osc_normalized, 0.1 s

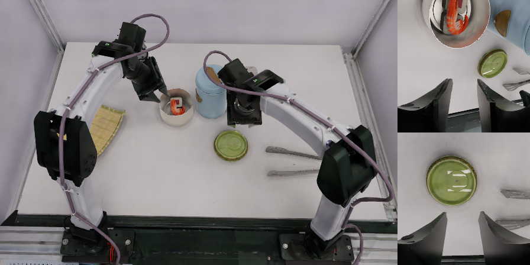R 320 -98 150, 42 -3 -91, 3 -100 4, 38. L 400 143 180, 38 -30 -87, 29 -86 42, 29. Camera -175 13 945, 50 2 -87, 2 -100 0

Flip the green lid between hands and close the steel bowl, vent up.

[-0.033, -0.020, -0.043, -0.006, 0.015, -0.028, 0.14, 0.016, 0.004, -0.026, 0.039, 0.007, 0.004, 0.34]
